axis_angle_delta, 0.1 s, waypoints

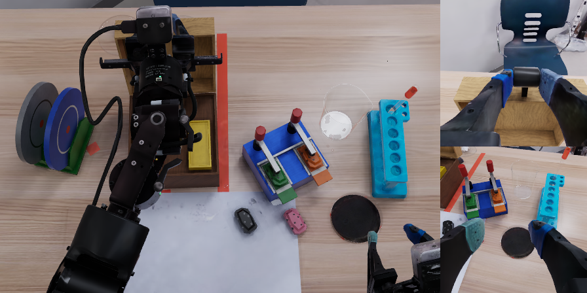R 181 -220 191, 91 17 -38, 19 -98 1, 44. L 486 88 245, 97 3 -23, 3 -100 0, 24. Camera 29 10 901, 36 0 -93, -1 -100 0

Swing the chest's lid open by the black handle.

right position: 0.0 0.1 0.0; rotation: 0.89 0.21 -0.41 0.3; gripper: 4.5
left position: 0.0 -0.2 0.0; rotation: 0.71 -0.37 -0.60 0.6; gripper: 1.9
